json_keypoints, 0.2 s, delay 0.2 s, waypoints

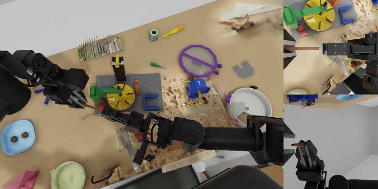R 375 80 194, 63 75 20, -7 -21 98, 20. L 433 147 220, -30 -25 -92, -77 63 8, 14. Camera 167 39 822, 33 -14 -93, -38 -92 0
{"right": {"points": [299.3, -10.3, 169.6, 376.3, 83.8, 174.4, 373.6, 75.5, 213.3]}, "left": {"points": [468.7, 176.6, 330.9, 420.1, 157.3, 221.6, 446.3, 136.0, 218.9]}}

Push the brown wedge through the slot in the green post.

{"right": {"points": [287.5, -37.6, 168.7, 364.8, 56.3, 173.0, 362.1, 47.8, 213.0]}, "left": {"points": [492.1, 195.3, 309.3, 451.0, 163.0, 200.8, 467.6, 151.9, 199.7]}}
